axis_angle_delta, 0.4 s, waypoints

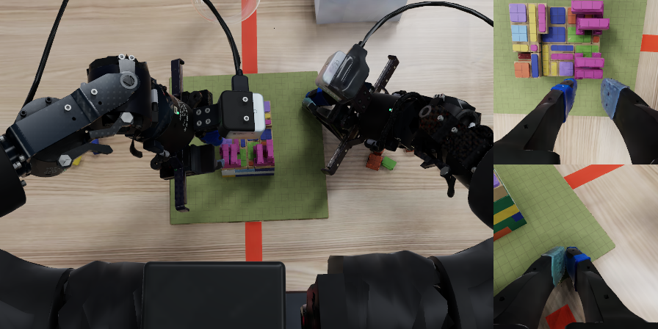R 320 -78 13, 43 68 -59, 85 -53 0, 0. L 237 38 68, 1 -39 -92, -100 -3 1, 22. Camera -15 -2 849, 29 1 -96, -3 -100 -1

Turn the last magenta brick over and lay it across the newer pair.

right position: -0.1 0.0 1.4; rotation: -0.79 0.54 0.29 1.9
left position: 0.0 -0.1 0.6; rotation: -0.48 0.86 0.14 0.2; gripper: 3.9
